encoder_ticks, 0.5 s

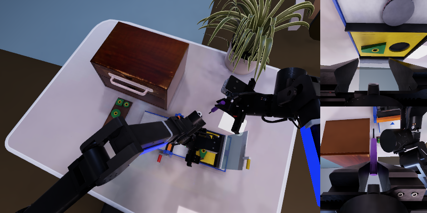R joints 2 126 120 -65 -45 -73, 484 -121 308, 11 73 -68, -99 15 1, 13. L joints -39 146 101 -11 29 44, 382 -141 76, 0 -64 -77, 100 1 -1, 65. Camera 225 -25 803, 36 14 -92, 32 -95 -2
2075,3477,3410,1308,1539,1216,13,1606,3710,3203,1922,2378,2554,65

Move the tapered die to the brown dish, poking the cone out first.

2075,3477,3410,1308,1539,1216,0,1607,3749,3213,1950,2376,2554,66
